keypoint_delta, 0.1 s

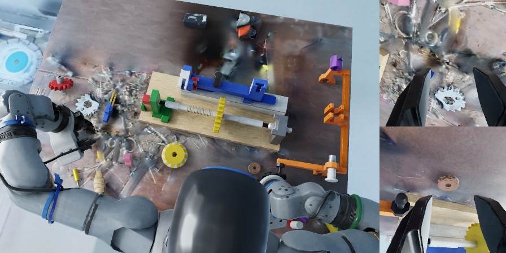R 161 810 145, -8 89 45, -98 0 -18, 42. L -244 782 236, 24 97 1, -92 23 -30, 41. Camera 859, 0 95 31, 100 0 0

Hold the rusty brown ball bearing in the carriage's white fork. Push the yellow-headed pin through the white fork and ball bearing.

R500500500495500499504500500 L489512482479495468489507473
